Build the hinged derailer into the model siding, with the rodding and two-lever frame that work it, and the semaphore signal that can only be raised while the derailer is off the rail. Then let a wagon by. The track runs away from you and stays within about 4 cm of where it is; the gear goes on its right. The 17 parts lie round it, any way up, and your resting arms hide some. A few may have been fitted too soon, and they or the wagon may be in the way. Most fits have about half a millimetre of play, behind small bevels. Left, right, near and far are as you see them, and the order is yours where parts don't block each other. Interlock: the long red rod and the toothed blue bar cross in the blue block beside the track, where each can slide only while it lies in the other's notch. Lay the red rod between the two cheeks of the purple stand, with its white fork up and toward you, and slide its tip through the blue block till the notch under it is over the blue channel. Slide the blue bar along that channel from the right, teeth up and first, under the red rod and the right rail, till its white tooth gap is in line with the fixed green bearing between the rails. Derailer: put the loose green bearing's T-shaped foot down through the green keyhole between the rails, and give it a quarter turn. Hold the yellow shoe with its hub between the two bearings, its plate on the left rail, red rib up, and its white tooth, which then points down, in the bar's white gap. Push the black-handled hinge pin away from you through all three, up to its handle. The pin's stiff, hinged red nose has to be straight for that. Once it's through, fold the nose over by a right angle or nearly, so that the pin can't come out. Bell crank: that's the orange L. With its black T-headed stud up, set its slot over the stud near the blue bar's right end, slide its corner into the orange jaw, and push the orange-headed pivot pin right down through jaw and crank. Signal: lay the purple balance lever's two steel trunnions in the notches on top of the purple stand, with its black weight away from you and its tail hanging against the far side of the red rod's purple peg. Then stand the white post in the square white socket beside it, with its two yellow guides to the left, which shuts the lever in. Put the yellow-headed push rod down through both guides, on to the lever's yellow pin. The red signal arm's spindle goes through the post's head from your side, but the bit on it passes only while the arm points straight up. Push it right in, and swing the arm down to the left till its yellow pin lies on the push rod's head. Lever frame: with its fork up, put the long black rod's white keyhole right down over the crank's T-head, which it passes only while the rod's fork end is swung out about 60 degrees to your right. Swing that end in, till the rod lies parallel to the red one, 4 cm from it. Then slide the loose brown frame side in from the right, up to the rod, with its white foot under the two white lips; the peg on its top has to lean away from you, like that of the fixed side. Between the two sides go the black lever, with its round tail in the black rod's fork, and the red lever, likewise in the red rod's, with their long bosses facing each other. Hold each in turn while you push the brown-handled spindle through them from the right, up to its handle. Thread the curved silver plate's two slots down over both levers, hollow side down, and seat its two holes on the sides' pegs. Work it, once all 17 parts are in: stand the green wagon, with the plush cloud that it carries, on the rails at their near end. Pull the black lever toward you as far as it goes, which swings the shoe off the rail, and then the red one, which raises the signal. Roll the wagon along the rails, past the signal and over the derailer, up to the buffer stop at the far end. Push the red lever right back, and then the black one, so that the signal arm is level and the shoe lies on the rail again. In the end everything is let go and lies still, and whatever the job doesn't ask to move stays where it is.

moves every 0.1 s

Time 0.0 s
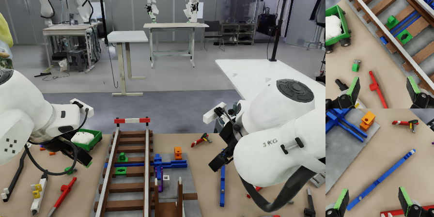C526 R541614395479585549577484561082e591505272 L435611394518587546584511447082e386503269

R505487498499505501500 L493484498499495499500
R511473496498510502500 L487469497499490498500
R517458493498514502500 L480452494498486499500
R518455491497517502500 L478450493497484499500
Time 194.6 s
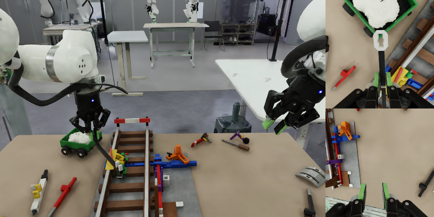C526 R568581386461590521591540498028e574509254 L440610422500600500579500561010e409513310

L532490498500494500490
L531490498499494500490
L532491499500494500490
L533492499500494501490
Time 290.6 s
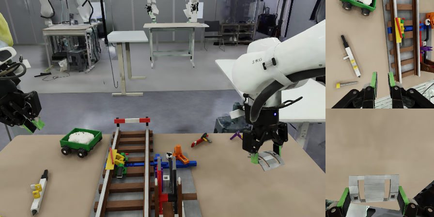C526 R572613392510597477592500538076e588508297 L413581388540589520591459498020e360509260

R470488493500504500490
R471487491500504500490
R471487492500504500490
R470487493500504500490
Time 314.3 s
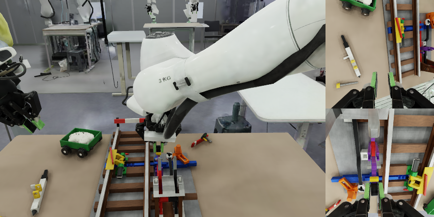C526 R493607402498599513400498496012e571513305 L413581388540589520591459498020e360509260

hold
hold
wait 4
R500504499498499500490
R500508498496499500490
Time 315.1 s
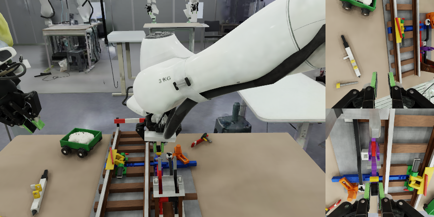C526 R493608401498599512400499495012e571513305 L413581388540589520591459498020e360509260

R499512499494500500490
R499512501493500500490
R499511501493499500490
R499509501493499500490
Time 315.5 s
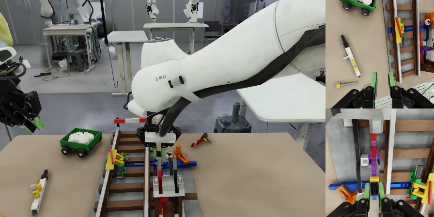C526 R493613401499600503400499495012e569516309 L413581388540589520591459498020e360509260

R499505500496500500490
R499505500496500500490
R499506499495500500490
R499507500495500500490
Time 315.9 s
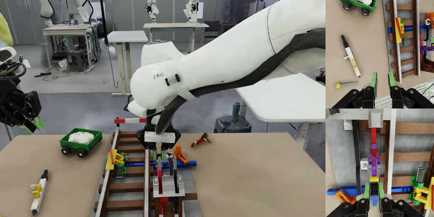C526 R493615401499600497400499496012e568517312 L413581388540589520591459498020e360509260

R499506502495500500490
R499506499495499500490
R499506499495499500490
R499504500
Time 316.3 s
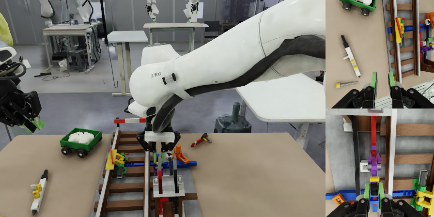C526 R493618401500600491400500495012e567520316 L413581388540589520591459498020e360509260

hold
hold
hold
hold
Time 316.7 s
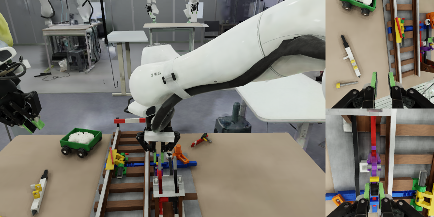C526 R493618401500600491400499495012e566520316 L413581388540589520591459498020e360509260

hold
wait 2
R500502500499500500490
R500504500498500500490
R500506501497500500490
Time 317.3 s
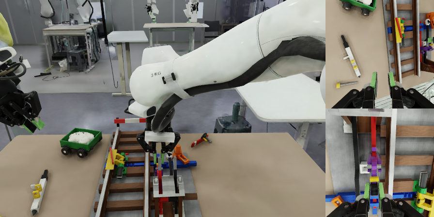C526 R493619401500599489400499495012e566521317 L413581388540589520591459498020e360509260

R499506501
R499505501498500500490
R499504500498500500490
R500505500497500500490
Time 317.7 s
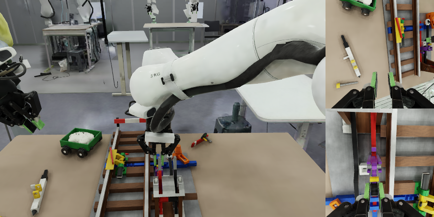C526 R493621401500599486400499495012e566522319 L413581388540589520591459498020e360509260

R500506500
R499503500
hold
hold
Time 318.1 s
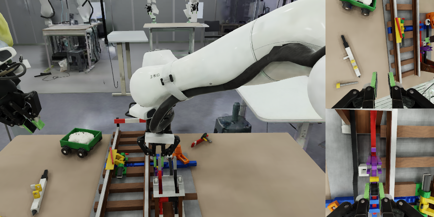C526 R493622401500599484400499495012e565523320 L413581388540589520591459498020e360509260

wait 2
R500502500496500500490
R500503499492500500490
R500504499489500499490
R500504499489500499490
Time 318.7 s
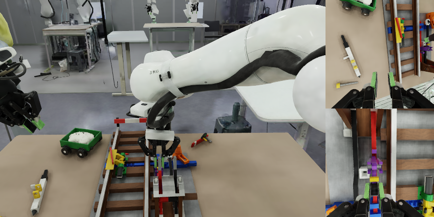C526 R493623401500597474400499496012e564527325 L413581388540589520591459498020e360509260

R499503499490499499490
R499503499491500500490
R499501500495500500490
hold
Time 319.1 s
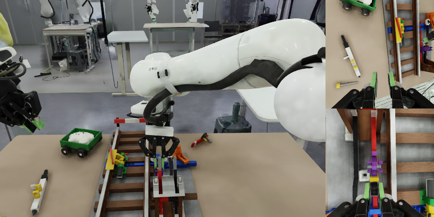C526 R493624400501593464400499495012e562533330 L413581388540589520591459498020e360509260

hold
hold
hold
R500500500500500500514
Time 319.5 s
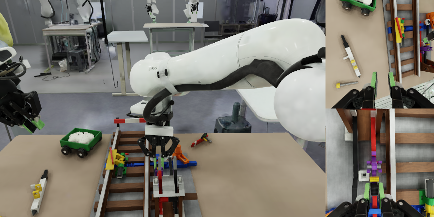C526 R493624400501593464400499495012e562533330 L413581388540589520591459498020e360509260

R500500500500500500512
R500500500500500500512
hold
R500492503
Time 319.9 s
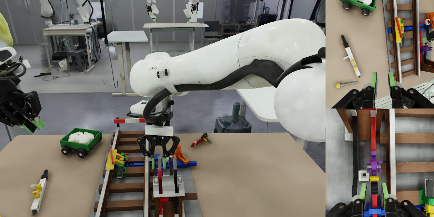C526 R493624400501593464400499495024e562533330 L413581388540589520591459498020e360509260

R500484506
R500478508
R500481508
R500491505
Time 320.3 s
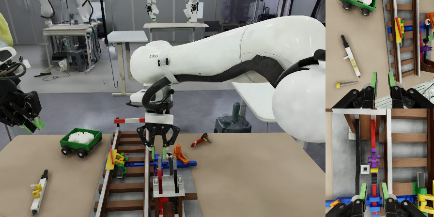C526 R493616403501593464400499495024e562534330 L413581388540589520591459498020e360509260

hold
R500502499
hold
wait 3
R506498499502506500500 L498510499502497504513
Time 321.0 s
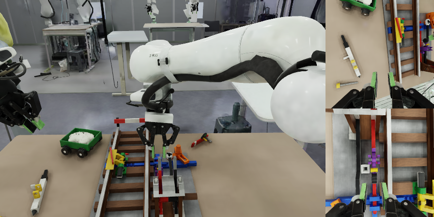C526 R493616403501593465400499497024e562533330 L412581389540590520592460499021e360509259

R512495497503512499500 L495520497503495508513
R518491494503516500500 L494530494504494511511
R519491493503518500500 L492531495505493511500
R519493495503519500500 L491532496506492511500
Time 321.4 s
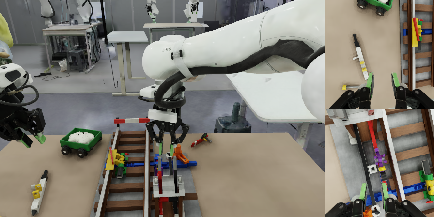C526 R500612402494595470402500521024e568524323 L410593387524593528596473505033e365509256

R519493494503519500500 L492532495506493511500
R518492494503519500500 L492532494506493511500
R519492493502519501500 L491532496506492512500
R519492493502519501500 L492533496507492512500
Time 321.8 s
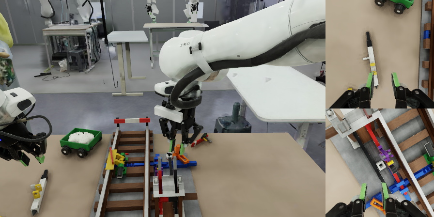C526 R508608400486596476413499548024e574516313 L406607384506592538598488514033e373507253

R520492495502519501500 L492532497507493511500
R519492494501519502500 L492531497507493511500
R518492494500519502500 L491531497507493511500
R520492495500519503500 L495530499505495508500
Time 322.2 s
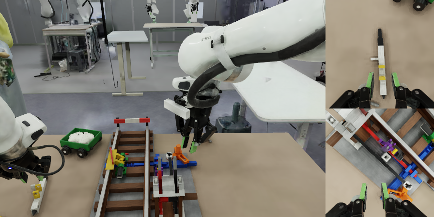C526 R517605398479596483430497572024e580511303 L403620382488588546597501523033e386505256

R518491495500519503500 L497530500503497503500
R519491494500519503500 L498516502
R519491494499519503500 L500505502
R518492494499519504500 L500496501
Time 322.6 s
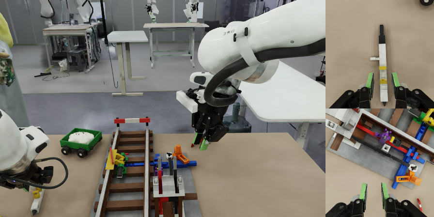C526 R525601396471595489454496589024e585507294 L403626382487587547597502524033e392504262

R518492495499518504500
R518491495498518504500
R518490494497519504500
R519491495497519505500
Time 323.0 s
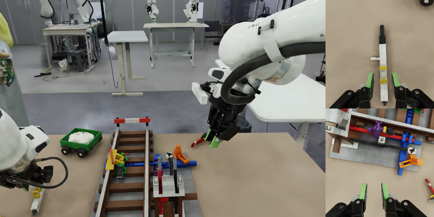C526 R533597394464593495481497598024e588505285 L403626382486587547597502525033e391504262

R519491494498518505500
R518491495497518506500
R518491495496518506500
R519491495496517506500
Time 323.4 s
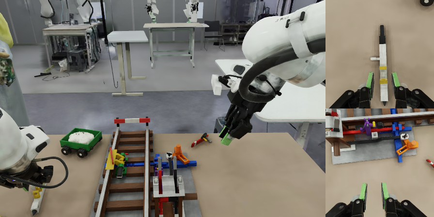C526 R541593393456590502508502600024e592505277 L403626382486587547597502525033e391504262

R518491495496517506500
R518490494496518507500
R518490495495518507500
R519491495495517507500 Le494499502
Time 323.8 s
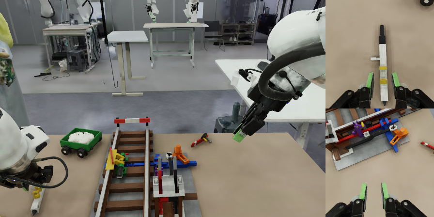C526 R549590391449586508534511593024e594505269 L403625382486587547597502525033e391504262

R518490495494516507500 Le494499502
R518490494494516508500
R518490494494516508500
R518490494493516509500
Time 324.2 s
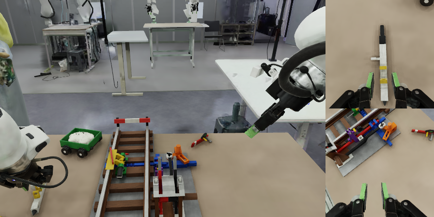C526 R557586389443581514554524580024e595506263 L403625382486587547597502525033e390504262

R517491495493515509500
R511493497496508505500
R508495497497507504500
R507494497496508505500
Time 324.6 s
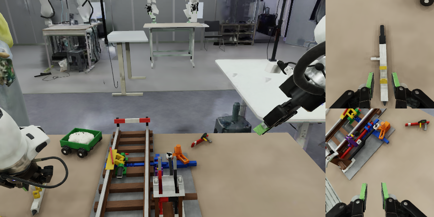C526 R562583388439578517563534569024e596506259 L403625382486587547597502525033e390504262

R511494497496508506500
R508495497497506504500
R504496499498505503500
R504496499498505503500
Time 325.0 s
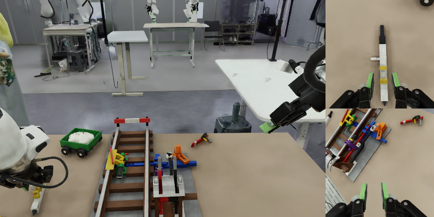C526 R565582387437575520568541562024e596507257 L403625382486587547597502525033e390504262

R506496498498504504500 Le494500502
R507496498498504504500 Le494500502
R505496498498504503500
R502497499
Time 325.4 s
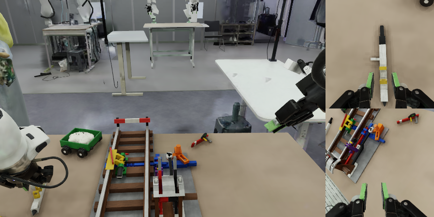C526 R568581386435573521569545556024e596507256 L403626383486587547597502525033e388504262

R499498499
hold
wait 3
L499508504500501499500
L498515508
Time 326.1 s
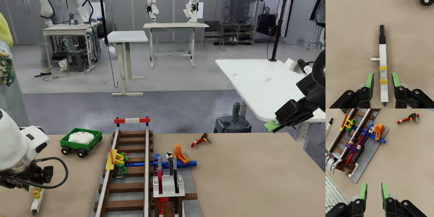C526 R568580386435573521569545556024e596507256 L402627383487587547597502524033e389504264

L499516509501501498500
L500512508
L500507505
L499508505
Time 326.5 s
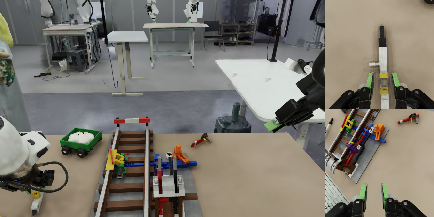C526 R568580386435573521569545556024e596507256 L402632386488587548597500524033e392503273

L501508505
L500506504
L500506503
L500506503
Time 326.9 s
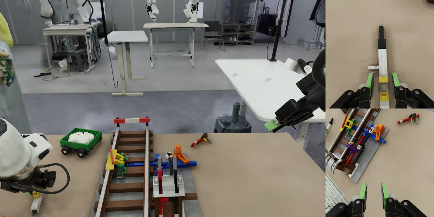C526 R568580386435573521569545556024e596507256 L401634387488587548597501524033e393503277

L500507504
L500504503
L501502501
L501501499500500499467
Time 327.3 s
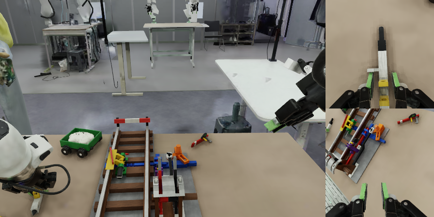C526 R568580386435573521569545556024e596507256 L401636388488587548597500524032e393503280

L501501499500500500467
L501501499500500500469
L500501500500500500478
L500500500500500500483
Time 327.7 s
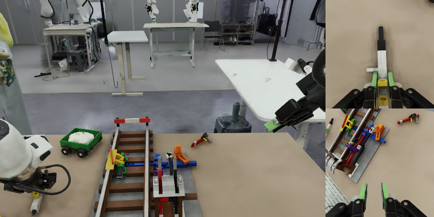C526 R568580386435573521569545556024e596507256 L402636388488587548597500524017e393503279

L500500500500500500483
L500500500500500500483
hold
L502487500
L504474500
L514470498498496493490
L523477498497493486490
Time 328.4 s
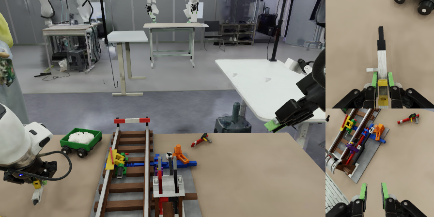C526 R568580386435573521569545556024e596507256 L406626388492588547596494528017e389503270

L530485501495493483490
L530485503496492485490
L531483502495492485490
L531483502495491485490
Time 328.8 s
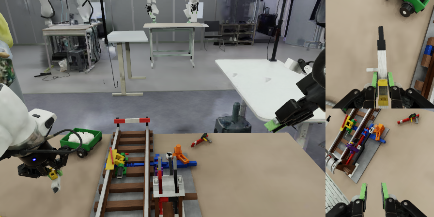C526 R568580386435573521569545556024e596507256 L418620389507591541588474541017e382503269

L530483502494492485490
L531483503495492486490
L531483503494492485490
L530484502494491485490
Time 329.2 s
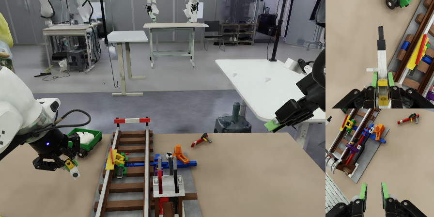C526 R568580386435573521569545556024e596507256 L432613390523591535574461554017e378504271

L530484502493491485490
L531483503493492486490
L531483504492492486490
L530483505492491487490
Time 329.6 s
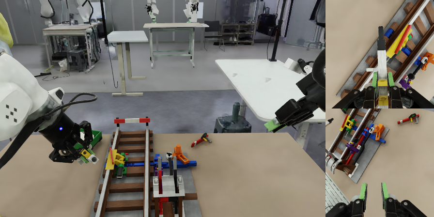C526 R568580386435573521569545556024e596507256 L445605391537588529557453568017e376504274

L530484504491492487490
L531484504491492487490
L531484505491492487490
L531485505491492487490
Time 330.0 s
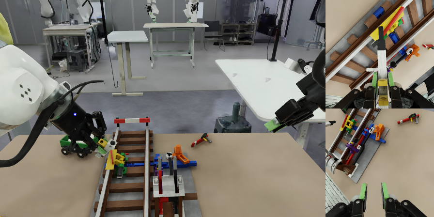C526 R568580386435573521569545556024e596507256 L458599392551583523538454580017e377503278

L531487504490492487490
L531489505489492487490
L532490505489492487490
L533490505489493487490
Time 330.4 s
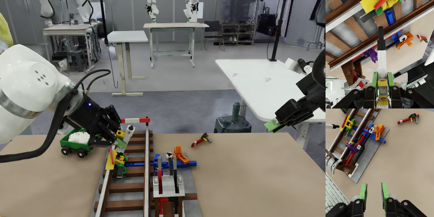C526 R568580386435573521569545556024e596507256 L472594393565574517520463591017e381503284

L532490505488493487490
L532489506487493487490
L532489506487493488490
L532490505487494488490
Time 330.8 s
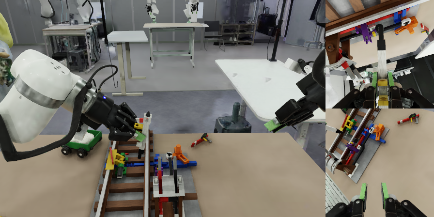C526 R568580386435573521569545556024e596507256 L486589394577564510505479598017e388504289

L532490505487494488490
L531491506487495488490
L526500505489496491490
L520509505490496492490
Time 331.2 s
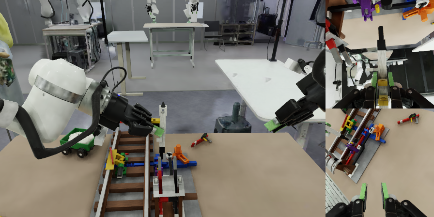C526 R568580386435573521569545556024e596507256 L498587395585552505496497600017e396505294

L510519504495497496490
L503522503
L499520502
L498513501
